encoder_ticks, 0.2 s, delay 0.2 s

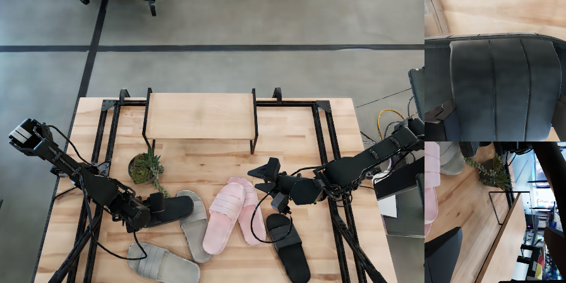R joints 28 69 51 -20 40 -58, -53 -111 248, 29 84 -46, 26 39 88, 67. L joints -33 76 40 -40 -11 49, -110 236 70, 2 -32 -95, -15 94 -32, 57. Camera -303 15 1047, 43 0 -90, 0 -100 0
2363,2834,2632,1824,2501,1392,67,1667,2917,2500,1594,1928,2609,57

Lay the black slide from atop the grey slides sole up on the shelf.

2378,2901,2714,1796,2546,1304,66,1668,2885,2562,1500,1928,2611,36
